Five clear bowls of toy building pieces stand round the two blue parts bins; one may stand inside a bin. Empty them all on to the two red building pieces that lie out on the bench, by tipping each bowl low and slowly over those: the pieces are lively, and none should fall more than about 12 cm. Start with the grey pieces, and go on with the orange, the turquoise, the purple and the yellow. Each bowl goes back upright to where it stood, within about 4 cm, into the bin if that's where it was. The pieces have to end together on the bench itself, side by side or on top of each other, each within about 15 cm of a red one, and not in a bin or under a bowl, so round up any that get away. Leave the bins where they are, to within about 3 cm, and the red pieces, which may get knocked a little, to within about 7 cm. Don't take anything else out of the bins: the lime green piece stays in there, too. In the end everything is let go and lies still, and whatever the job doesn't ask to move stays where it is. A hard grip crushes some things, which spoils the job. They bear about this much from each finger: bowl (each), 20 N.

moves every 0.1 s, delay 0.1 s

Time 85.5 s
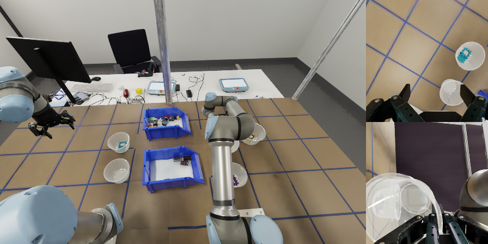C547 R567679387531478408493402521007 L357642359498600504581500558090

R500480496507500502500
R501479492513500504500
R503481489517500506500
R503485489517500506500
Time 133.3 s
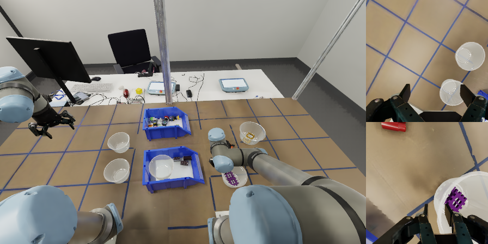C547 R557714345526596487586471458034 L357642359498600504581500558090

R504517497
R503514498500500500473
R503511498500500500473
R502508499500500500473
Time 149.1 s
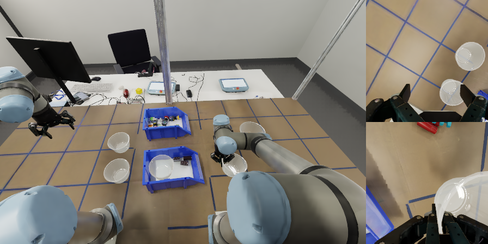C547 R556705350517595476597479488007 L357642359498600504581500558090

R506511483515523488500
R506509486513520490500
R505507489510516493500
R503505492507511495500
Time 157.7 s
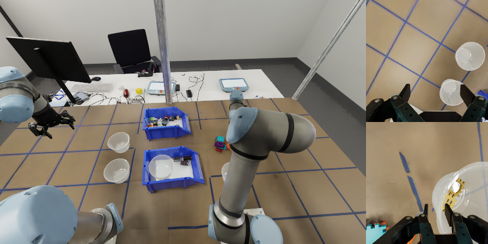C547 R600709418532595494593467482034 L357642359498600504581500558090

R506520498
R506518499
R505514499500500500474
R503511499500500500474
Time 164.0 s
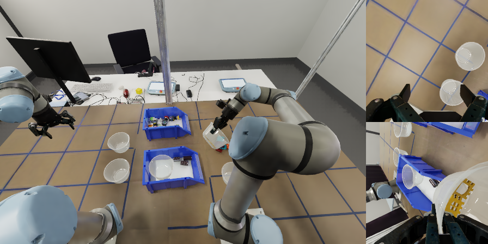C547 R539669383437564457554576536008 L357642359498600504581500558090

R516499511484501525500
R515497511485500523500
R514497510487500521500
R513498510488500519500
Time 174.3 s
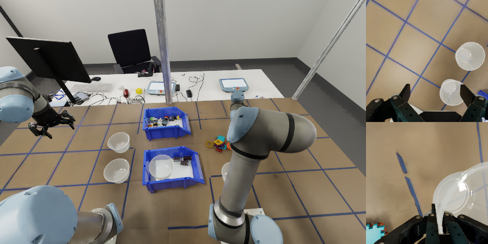C547 R601710418532595494593468481008 L357642359498600504581500558090

R500510499500500500526
R501508499500500500526
R500504499500500500526
R499501499500500500526
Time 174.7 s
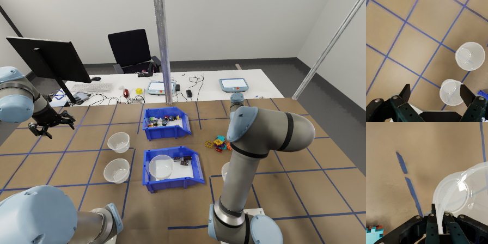C547 R601712418532595494593468481016 L357642359498600504581500558090

R497494499499500500510
R495488499
R493483500
R492477502
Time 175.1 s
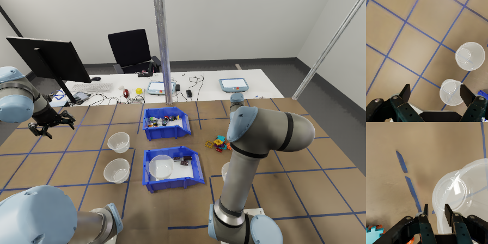C547 R601712417532595493593468481034 L357642359498600504581500558090

R492476502
R493479502
R493478501
R492478501
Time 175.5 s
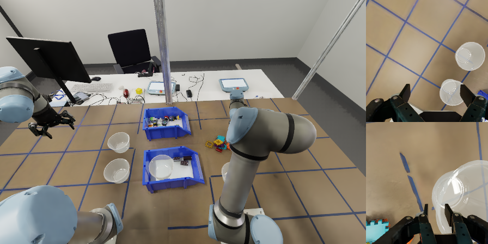C547 R599707418532595493593468481034 L357642359498600504581500558090

R492477501
R491476502
R491475502
R492478502
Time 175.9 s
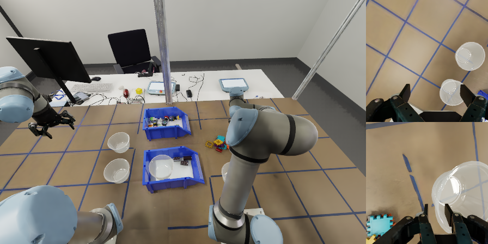C547 R597702418532595493593468481034 L357642359498600504581500558090

R492478501501499500540
R493478501501499500540
R492477501501500500540
R491476502500500500540
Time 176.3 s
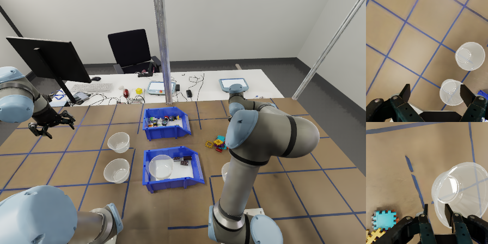C547 R596697419532595493593468482043 L357642359498600504581500558090

R491475502500500500539
R492479502500500500523
R494484501500500500516
R496490500500500500516
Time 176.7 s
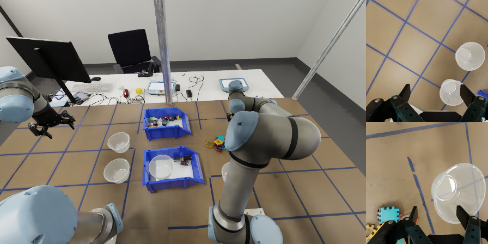C547 R594692419532595493593468482082 L357642359498600504581500558090

R497494500
R498496500
R499497500
R499498500
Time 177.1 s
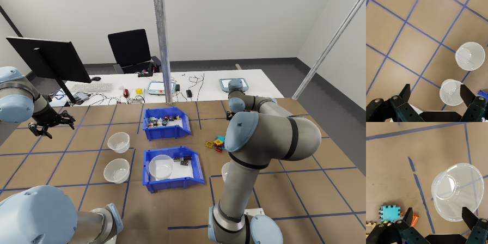C547 R593690419532595493593468482090 L357642359498600504581500558090

hold
hold
hold
hold
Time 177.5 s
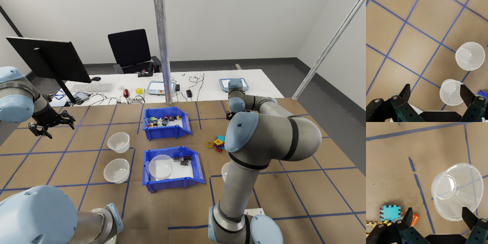C547 R593689419532595493593468482090 L357642359498600504581500558090

hold
hold
hold
hold
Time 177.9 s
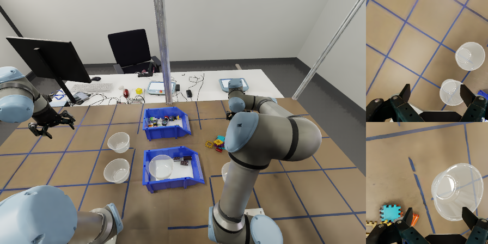C547 R593689419532595493593468482090 L357642359498600504581500558090

hold
hold
hold
hold
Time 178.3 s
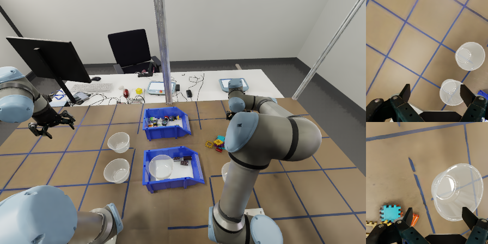C547 R593689419532595493593468482090 L357642359498600504581500558090

hold
hold
hold
hold
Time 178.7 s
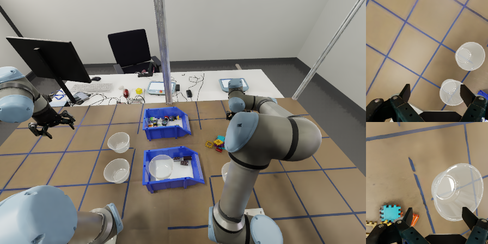C547 R593689419532595493593468482090 L357642359498600504581500558090

done
